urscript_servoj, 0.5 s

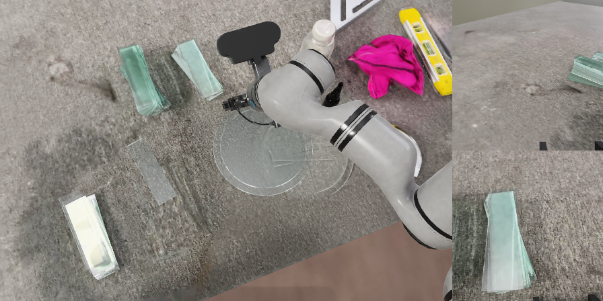R joints 70 105 -117 -51 -132 -65 207, 522 -52 15, 42 14 -90, 32 -95 0, 61. L joints -1 -102 24 96 110 105 -123, 335 413 133, 75 -31 -58, -39 -92 -1, 62. Camera 148 -2 705, 36 -1 -93, 0 -100 1
servoj([1.2226, 1.8249, -2.0454, -0.8915, -2.3038, -1.1366, 3.6182]) # right
rq_move(2) # right
servoj([-0.0258, -1.7857, 0.4228, 1.6839, 1.9130, 1.8240, -2.1469]) # left
rq_move(0) # left

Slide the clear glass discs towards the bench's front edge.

servoj([1.1665, 1.7993, -2.0627, -1.0280, -2.3274, -1.1930, 3.6792]) # right
rq_move(0) # right
